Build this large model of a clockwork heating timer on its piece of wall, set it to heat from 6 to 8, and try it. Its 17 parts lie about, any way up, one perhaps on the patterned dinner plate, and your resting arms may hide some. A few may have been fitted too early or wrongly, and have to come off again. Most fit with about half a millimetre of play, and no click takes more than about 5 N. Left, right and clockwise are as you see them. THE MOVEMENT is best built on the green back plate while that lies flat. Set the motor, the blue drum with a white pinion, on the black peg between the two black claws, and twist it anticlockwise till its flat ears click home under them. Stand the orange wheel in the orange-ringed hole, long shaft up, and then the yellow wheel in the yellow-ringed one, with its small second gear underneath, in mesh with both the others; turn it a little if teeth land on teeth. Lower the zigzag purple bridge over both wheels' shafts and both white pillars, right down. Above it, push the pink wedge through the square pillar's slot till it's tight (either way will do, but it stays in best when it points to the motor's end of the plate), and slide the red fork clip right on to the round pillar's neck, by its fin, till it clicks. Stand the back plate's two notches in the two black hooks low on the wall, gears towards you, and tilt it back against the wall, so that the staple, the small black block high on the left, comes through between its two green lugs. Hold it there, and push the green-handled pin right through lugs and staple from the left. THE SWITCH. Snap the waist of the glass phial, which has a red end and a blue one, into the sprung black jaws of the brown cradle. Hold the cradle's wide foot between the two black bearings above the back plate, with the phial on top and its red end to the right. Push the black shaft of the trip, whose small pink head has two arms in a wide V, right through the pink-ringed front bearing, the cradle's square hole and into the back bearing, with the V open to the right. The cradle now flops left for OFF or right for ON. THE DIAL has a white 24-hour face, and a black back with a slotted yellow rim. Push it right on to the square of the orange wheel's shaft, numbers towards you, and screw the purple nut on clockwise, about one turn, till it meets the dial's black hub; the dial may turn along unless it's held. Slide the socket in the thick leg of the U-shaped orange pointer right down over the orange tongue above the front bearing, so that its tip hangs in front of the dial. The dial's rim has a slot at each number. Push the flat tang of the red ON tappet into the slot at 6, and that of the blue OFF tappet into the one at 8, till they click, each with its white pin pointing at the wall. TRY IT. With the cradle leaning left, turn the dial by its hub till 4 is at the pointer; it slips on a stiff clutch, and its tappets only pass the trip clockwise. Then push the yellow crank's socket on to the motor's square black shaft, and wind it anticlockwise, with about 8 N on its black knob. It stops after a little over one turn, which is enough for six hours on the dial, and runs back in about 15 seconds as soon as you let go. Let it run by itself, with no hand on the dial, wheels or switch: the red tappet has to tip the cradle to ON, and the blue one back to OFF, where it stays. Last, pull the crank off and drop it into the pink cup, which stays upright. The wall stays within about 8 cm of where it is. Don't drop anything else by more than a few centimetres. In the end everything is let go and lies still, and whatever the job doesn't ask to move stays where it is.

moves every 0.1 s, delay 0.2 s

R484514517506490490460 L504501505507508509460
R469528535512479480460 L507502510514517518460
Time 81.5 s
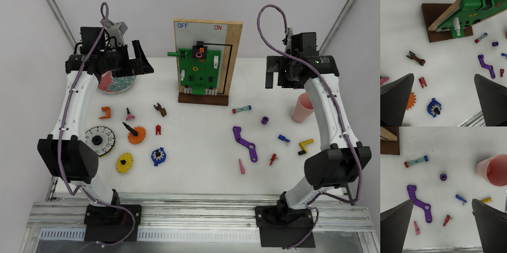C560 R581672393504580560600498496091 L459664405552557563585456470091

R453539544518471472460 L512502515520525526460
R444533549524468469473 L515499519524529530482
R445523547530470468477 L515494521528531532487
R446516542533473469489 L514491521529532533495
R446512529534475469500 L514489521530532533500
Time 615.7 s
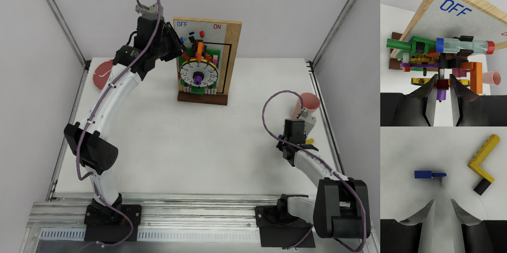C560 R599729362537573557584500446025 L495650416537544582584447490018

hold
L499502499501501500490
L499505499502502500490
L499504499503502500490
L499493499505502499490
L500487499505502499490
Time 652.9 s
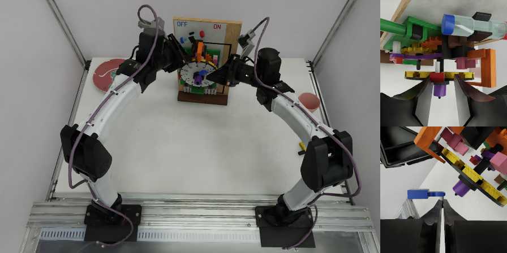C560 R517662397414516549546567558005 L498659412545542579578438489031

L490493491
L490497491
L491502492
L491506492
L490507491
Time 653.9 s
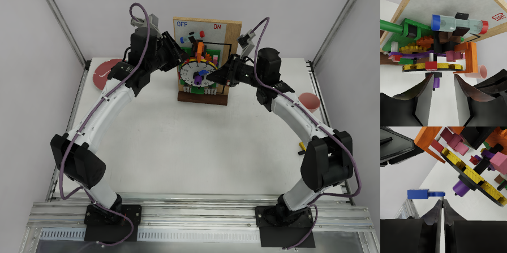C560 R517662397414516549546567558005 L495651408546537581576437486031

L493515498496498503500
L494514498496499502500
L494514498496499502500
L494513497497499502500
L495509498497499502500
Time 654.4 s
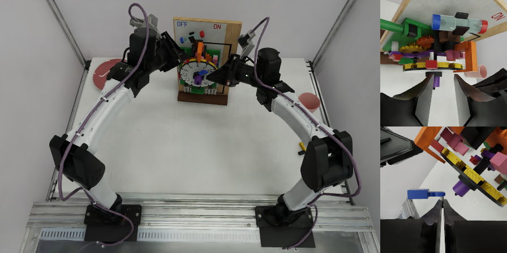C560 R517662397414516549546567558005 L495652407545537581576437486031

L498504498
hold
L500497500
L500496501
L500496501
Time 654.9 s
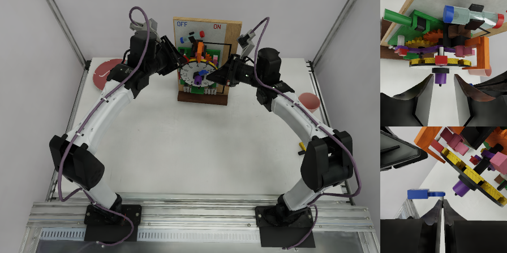C560 R517662397414516549546567558005 L494656407544541580578438489031

L500495501
L500495501
L500495501
L500496501
L500496501
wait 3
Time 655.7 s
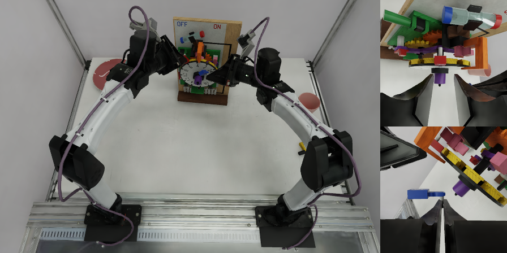C560 R517662397414516549546567558005 L494655407544541580577438489031

hold
hold
R504525493499497492496 L506511492505510510513
R508550486499494485496 L513522483510520519513
R514572476499491478496 L518530475515529527509
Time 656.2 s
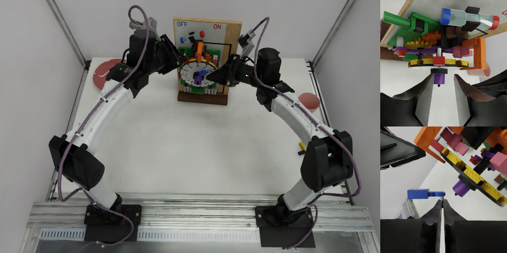C560 R517663397414516549546567559005 L494654407544540580578439488035

R517584468498489475496 L523536470518535530500
R520579460499485475496 L528533468521540530500
R521572455500483477496 L528531468524542530500
R523564450501480479496 L526528469527542527500
R523559445501478481496 L526526469529542525500
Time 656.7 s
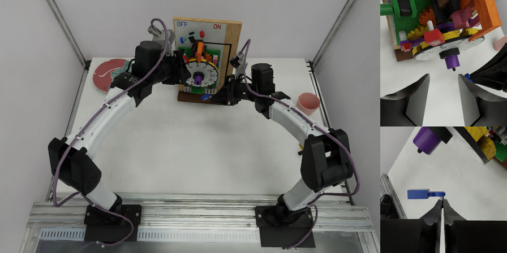C560 R521689389417539540556557560005 L496665399554544572584468456044

R516535458502482488496 L526526470531542523500
R510513472503487494496 L527525471532543522500
R504496485503492499496 L527526472533543520500
R501491489503494502496 L527527473533543519500
R500490490502496502496 L527529473534543518500
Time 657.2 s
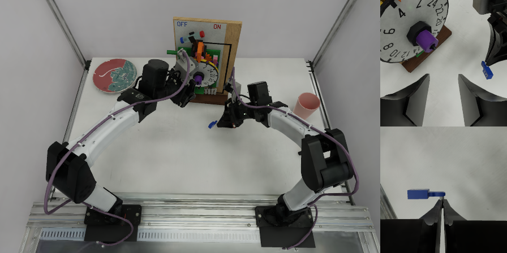C560 R528709376422557525556546569005 L503677388571545554553516417044

R500490490501496503496 L527530474534544517500
R500492491500497503496 L528530471535544514500
R500496493499498502496 L527529469536544511500
R501501496 L527529465537544509500
R501503498 L526527462537544506500
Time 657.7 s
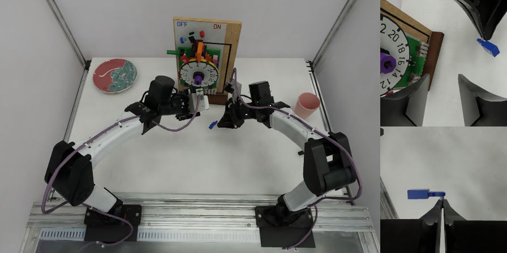C560 R528706374420555524552545573005 L508687382581545537510552415044

R501502500 L525522459538544503500
R500502501 L524520455539544501500
L520512463528534499500
L516505472518524498500
L512499481509515497500
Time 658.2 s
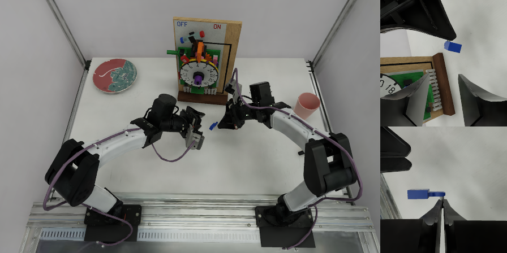C560 R528706373419555523551546572005 L513699370589543515467582453044

L508502484503510497500
L507506484499508498500
L506508483497507499500
L504509485496506499500
L503508489496504500500
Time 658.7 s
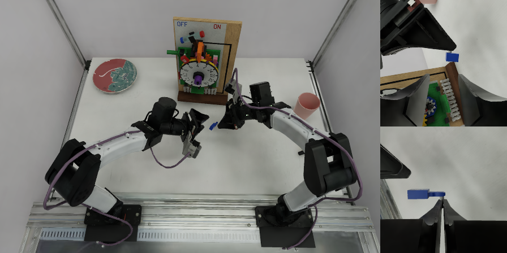C560 R528706373419555523551546572005 L516696369591540510466588466044

L501506494497502500500
L500503498
L500503500
L499503501
L499503501
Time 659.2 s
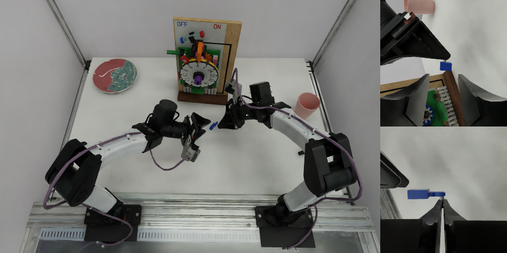C560 R528706373419555523551546572005 L517698366592539505465587465044

L499503501
L499503501
L499502501
L499502501
L499502501
L499502501
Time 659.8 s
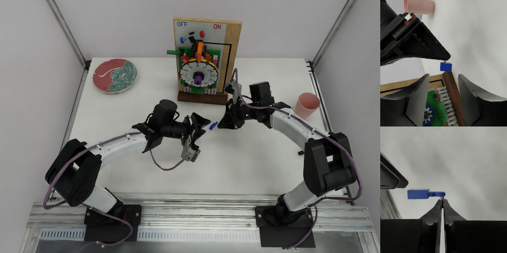C560 R528706374419555523551546572005 L517698366592539505465587465044

L499502501
L499502501
L499502501
L499502501
L500502501
L500502501
L503506502
L507509503501499501500
L507508503
L510504503
L510500504503499499500
L511499504503499499500
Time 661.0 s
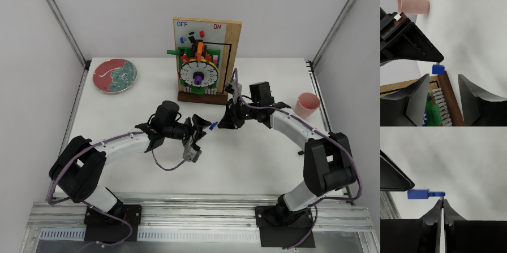C560 R528706374420555523552546572005 L518701366591541504463585463044

L512498505503499499500
L512496505504498498500
L513494506504498498500
L512493506504498498500
L509492506504499498500
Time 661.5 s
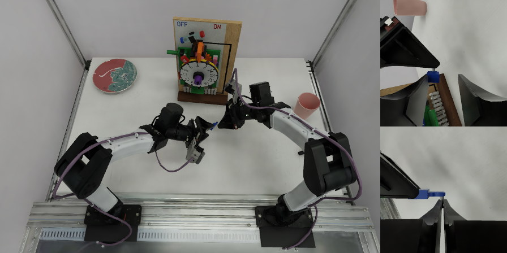C560 R528707374420555523552546572005 L521705365591542504463585463044

L507491506503499498500
L506490506503499498500
L505490505503499498500
L505490505503499498500
L505490505503499498500
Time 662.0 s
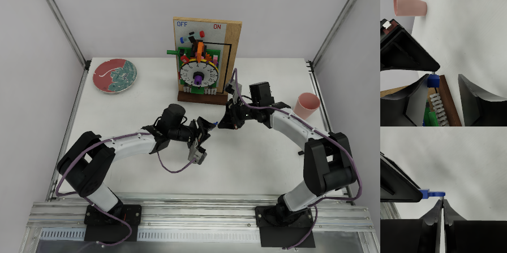C560 R528707374420555523552546572005 L522705366591541504463585463044

L505490505503499498500
L504490505503499498500
L503492503
L501495502
L501498501
hold
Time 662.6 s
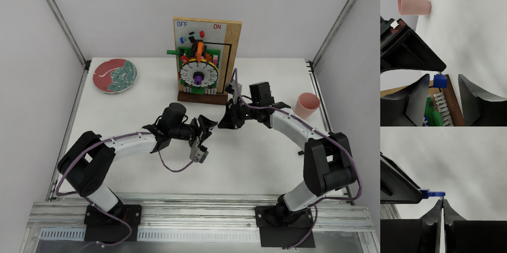C560 R528707374420555523552546572005 L523703367591540506465587465044

hold
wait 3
L500500499500500500460
L500500499500500500460
L500500499500500500470
L500500500500500500483
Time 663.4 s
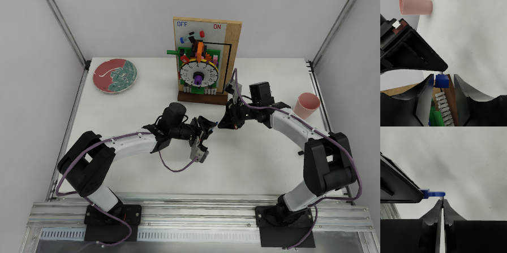C560 R528707374420555523552546572005 L523703367592540507465587465018

L500500500500500500483
L500500499500500500483
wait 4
R500499500500500500520
R500499500500500500520
R500499500500500500518
hold
L498500501
